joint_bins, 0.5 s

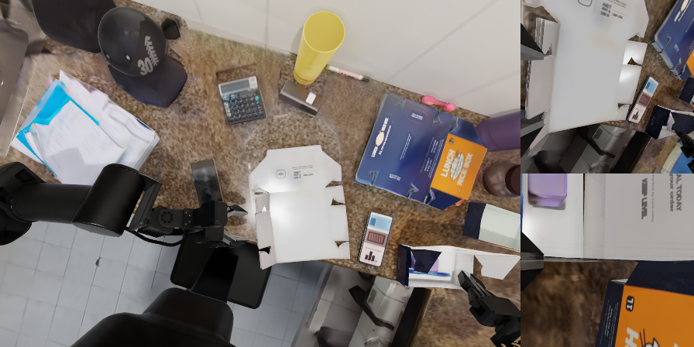R joints 51 -61 -41 -72 -32 22 52, 231 -716 61, 49 11 -87, 21 -98 0, 2. L joints -25 48 -58 -141 77 53 16, 200 -48 137, 5 -78 -63, -88 -33 34, 59. Camera 337 -51 724, 1 0 -100, 29 -96 0

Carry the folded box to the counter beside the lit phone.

112 128 147 142 129 118 127 36 128 128 128 128 128 128 128 143
